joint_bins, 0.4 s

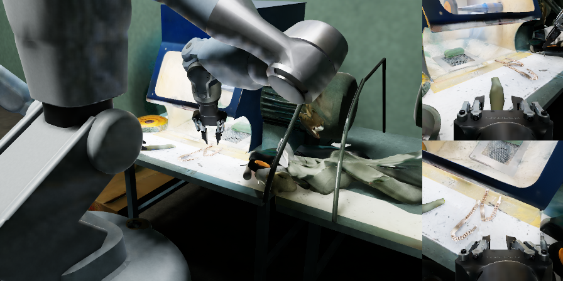R joints -43 31 -29 129 86 -40 52, 332 -135 73, 41 20 -89, 44 -90 0, 29. L joints 80 -35 16 -103 -24 -20 -8, 291 103 21, 69 -62 -37, -67 -74 0, 50. Camera -551 -756 516, 76 54 -38, 58 -82 0

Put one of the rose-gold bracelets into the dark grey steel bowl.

128 128 128 128 128 128 128 70 138 150 122 90 116 152 112 123
